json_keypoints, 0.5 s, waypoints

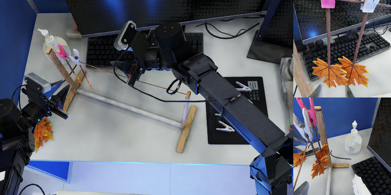R 410 118 293, 27 88 -38, 95 -31 -3, 49. L 357 291 209, 84 -49 -23, -49 -87 6, 24. Camera 7 -19 987, 38 8 -92, 5 -100 -6
{"right": {"points": [377.2, 11.9, 338.7, 377.0, 128.6, 294.3, 442.8, 107.4, 292.1]}, "left": {"points": [255.9, 350.6, 236.9, 345.7, 272.4, 210.7, 367.4, 310.5, 208.0]}}

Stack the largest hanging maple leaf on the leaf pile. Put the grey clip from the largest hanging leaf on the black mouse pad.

{"right": {"points": [345.0, 77.8, 335.6, 348.3, 202.0, 321.1, 415.2, 180.1, 320.3]}, "left": {"points": [259.0, 344.2, 245.2, 338.8, 251.9, 244.1, 366.6, 286.6, 243.2]}}
